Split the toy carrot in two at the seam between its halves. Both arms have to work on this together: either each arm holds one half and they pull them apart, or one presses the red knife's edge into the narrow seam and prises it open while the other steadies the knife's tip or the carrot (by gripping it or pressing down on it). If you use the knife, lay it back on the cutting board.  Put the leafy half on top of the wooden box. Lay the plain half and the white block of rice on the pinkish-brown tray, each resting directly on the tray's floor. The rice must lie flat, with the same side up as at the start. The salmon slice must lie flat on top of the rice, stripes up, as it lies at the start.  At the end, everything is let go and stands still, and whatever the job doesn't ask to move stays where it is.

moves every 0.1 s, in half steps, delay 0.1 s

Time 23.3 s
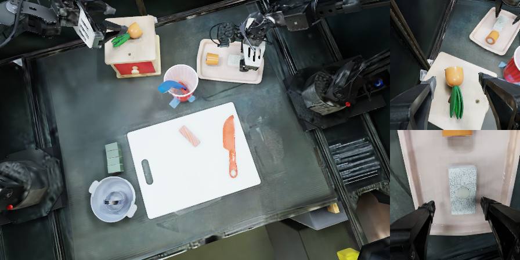C579 R540673342486599502513500599061 L452631350570557544553500415057

R430452407505522510505
R430470407507524511505
R432480410507526513500
R430486409507526513500
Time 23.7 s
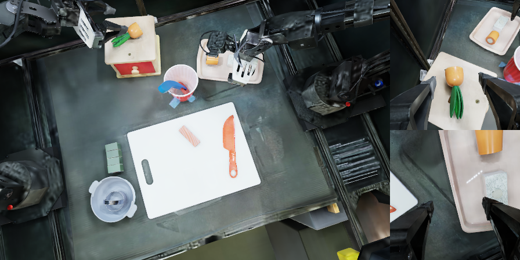C579 R530666326483598507531498595065 L452631350570557544553500415057

R425490404507528513500
R423490399507530513500
R419490389507532511500
R415490382509534511500
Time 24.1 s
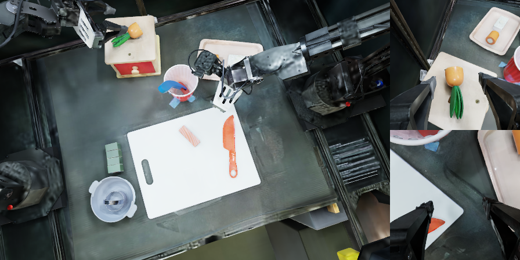C579 R519666308480597514551498586065 L452631350570557544553500415057

R413488377508534513500
R413488375508534513500
R422486392505524510500
R434486410504514508500
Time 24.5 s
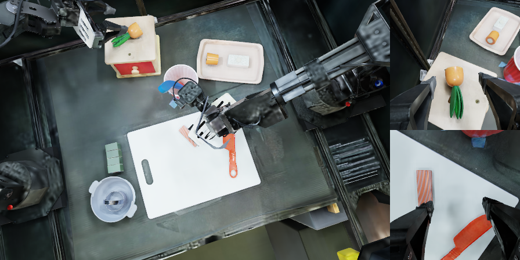C579 R505666287479595524569498572065 L452631350570557544553500415057

R455486450502506507500
R475486480
R484484497
R485486500
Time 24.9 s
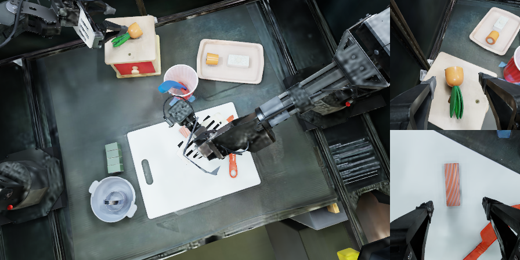C579 R500666278478594526572497569065 L452631350570557544553500415057

R487484500
R487486500
R490488499
R493490502
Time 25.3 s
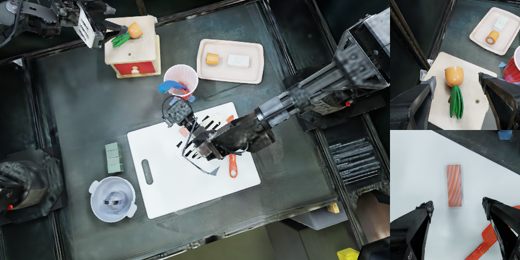C579 R499665278477594526572498569065 L452631350570557544553500415057

R497494501
R497494501
R497494501
R497494501
R500496500
R498496499
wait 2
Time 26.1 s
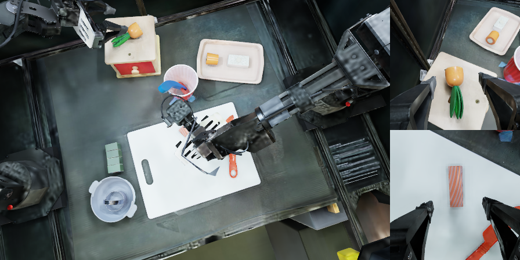C579 R498665278477594526572499569065 L452631350570557544553500415057

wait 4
R491530508500500500491
R481558513500500500491
R485582516501500498485
R496590513502500494490
R505566510502500494494
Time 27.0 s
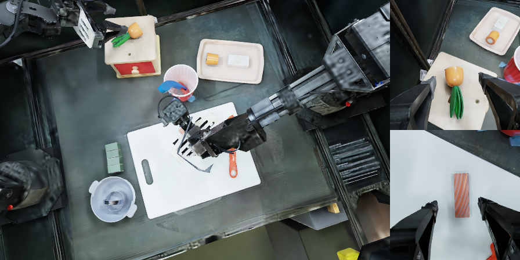C579 R495671279474593525572501569051 L452631350570557544553500415057

R512542508502500494500
R515528507502500494500
R515524507502500494500
R513522506502500494500
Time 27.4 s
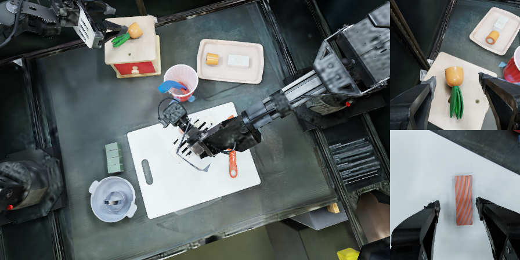C579 R494675279474593524572502569047 L452631350570557544553500415057

R515522507502500492500
R511516505502500494460
R508510502501500496460
R504506501501500498466
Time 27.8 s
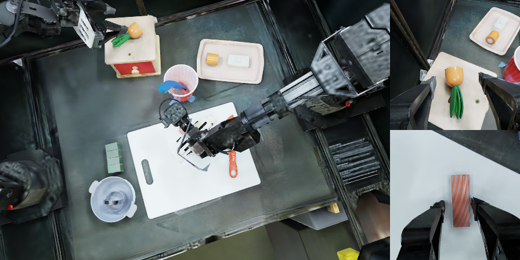C579 R495677280476594525572500569025 L452631350570557544553500415057

R502506501501500498484
R504506501
R504506501
R503506503
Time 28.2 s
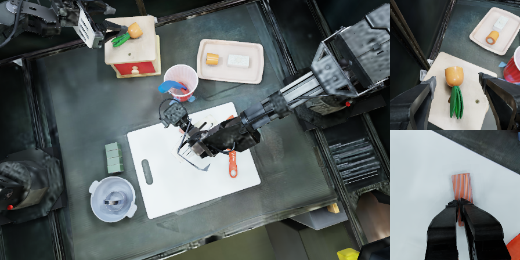C579 R495677280476594525572500569000 L452631350570557544553500415057

R504506501
R504504501
R504504501
R504506501
R504504501
R504506501
R504506501
R504504501
R504504501
R504504501
R504506501
R504504501
R504506501
R504504501
R504506501
R504504501
R504504501
R504504501
R504506501
R504506501
R504506501
R503504503
R503504503
R503494503501500498520
R503484503501500498520
R505478504501494498540
R501470503499486502531
R499472502499484504518
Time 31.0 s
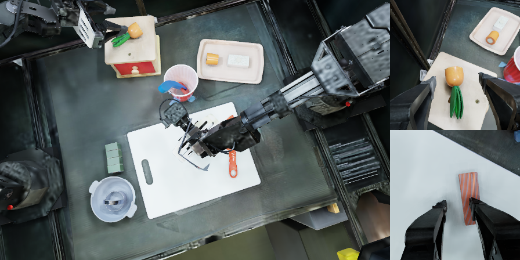C579 R497677280478594526570497571036 L452631350570557544553500415057

R496472501498488506500
R494476498496492505500
R492478498496496505500
R490478497498498506500
